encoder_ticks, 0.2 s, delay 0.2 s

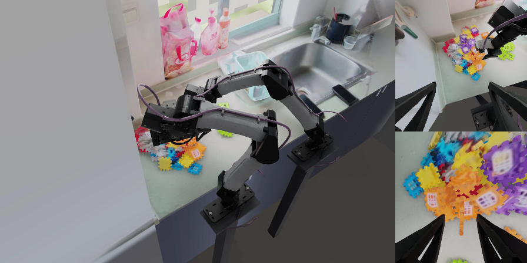R joints 42 134 105 -47 -20 -38, 335 152 50, -6 41 -91, 99 -10 -11, 55. L joints 47 69 79 -82 33 59, 219 329 298, 58 -18 -80, -30 -95 0, 90. Camera -376 655 1093, 52 -38 -76, -58 -81 1
2526,3577,3243,1517,1817,1612,55,2582,2833,2949,1112,2427,2720,90

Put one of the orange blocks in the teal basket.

2528,3575,3241,1522,1824,1621,13,2582,2833,2949,1112,2427,2720,90
